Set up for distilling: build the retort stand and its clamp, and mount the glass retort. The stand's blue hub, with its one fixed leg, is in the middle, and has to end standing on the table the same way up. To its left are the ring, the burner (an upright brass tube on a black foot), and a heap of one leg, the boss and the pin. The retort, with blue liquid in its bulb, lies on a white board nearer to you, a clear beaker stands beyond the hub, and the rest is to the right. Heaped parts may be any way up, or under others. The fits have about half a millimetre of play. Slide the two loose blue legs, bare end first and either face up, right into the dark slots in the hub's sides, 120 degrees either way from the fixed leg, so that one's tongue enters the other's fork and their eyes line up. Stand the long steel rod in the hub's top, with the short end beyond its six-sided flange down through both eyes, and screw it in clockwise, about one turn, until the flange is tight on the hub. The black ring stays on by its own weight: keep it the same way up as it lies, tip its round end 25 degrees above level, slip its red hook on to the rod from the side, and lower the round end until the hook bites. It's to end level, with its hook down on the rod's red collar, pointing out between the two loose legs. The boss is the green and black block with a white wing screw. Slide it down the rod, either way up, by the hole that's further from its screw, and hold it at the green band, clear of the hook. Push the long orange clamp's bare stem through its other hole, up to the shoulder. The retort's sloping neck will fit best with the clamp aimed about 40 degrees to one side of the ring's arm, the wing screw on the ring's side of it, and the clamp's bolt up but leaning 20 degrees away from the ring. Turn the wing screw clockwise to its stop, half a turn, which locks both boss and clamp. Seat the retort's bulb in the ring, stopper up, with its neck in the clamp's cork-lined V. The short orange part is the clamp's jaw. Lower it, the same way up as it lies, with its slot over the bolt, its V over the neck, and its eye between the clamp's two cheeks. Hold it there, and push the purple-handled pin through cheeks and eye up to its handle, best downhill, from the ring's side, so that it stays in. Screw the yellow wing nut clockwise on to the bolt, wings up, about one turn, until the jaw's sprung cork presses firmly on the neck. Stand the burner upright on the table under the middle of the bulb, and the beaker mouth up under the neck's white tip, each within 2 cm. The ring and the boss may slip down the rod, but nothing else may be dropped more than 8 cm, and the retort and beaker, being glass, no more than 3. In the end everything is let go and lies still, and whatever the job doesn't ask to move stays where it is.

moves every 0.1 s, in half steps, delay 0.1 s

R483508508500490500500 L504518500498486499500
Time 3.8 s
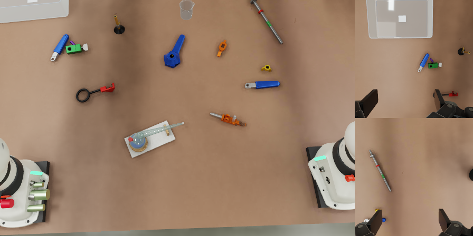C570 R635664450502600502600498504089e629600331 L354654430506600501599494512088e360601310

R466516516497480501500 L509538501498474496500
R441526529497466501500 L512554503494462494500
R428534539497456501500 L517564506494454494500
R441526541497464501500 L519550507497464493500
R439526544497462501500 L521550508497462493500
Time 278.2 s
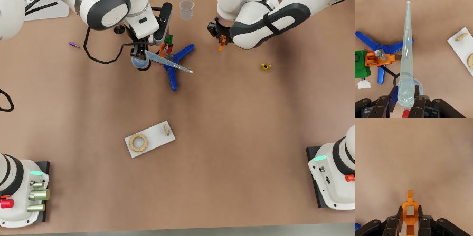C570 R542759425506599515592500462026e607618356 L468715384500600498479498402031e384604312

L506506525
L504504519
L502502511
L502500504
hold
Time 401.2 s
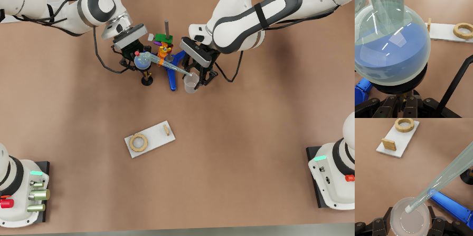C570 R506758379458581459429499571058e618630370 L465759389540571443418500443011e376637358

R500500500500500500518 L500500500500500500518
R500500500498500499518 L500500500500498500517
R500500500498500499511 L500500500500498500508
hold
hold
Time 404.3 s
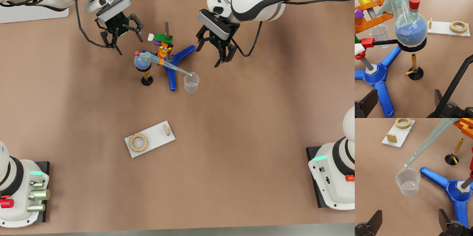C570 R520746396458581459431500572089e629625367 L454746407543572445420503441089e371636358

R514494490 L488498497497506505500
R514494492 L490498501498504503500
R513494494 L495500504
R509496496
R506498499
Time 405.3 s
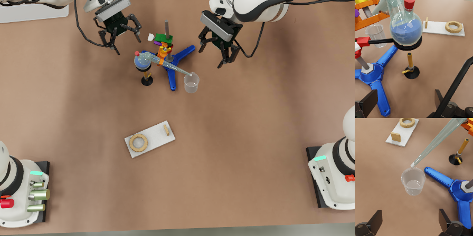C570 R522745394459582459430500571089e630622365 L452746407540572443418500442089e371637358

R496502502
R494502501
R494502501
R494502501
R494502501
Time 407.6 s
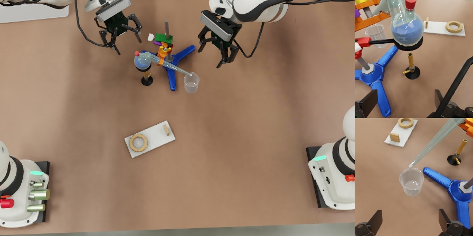C570 R522745395458581460430499571089e630622365 L453746407540572443418500443089e371637359

done
